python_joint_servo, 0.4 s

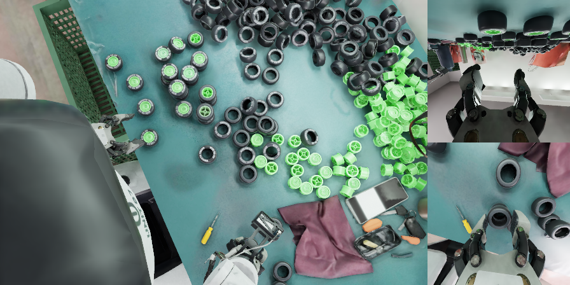R joints -96 -57 62 -122 -72 16 73, 275 -158 51, 32 14 -94, 40 -91 0, 51. L joints 155 -96 -93 -113 -83 9 -30, 137 237 102, 92 -8 -38, 9 100 0, 67. Camera 227 -46 1029, 8 18 -98, 91 -43 0
right.servo_j([-1.682, -1.002, 1.081, -2.135, -1.260, 0.272, 1.282])
right.gripper.move(0.051)
left.servo_j([2.702, -1.667, -1.625, -1.964, -1.447, 0.160, -0.528])
left.gripper.move(0.067)

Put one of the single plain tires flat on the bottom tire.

right.servo_j([-1.678, -0.982, 1.055, -2.110, -1.251, 0.273, 1.246])
right.gripper.move(0.065)
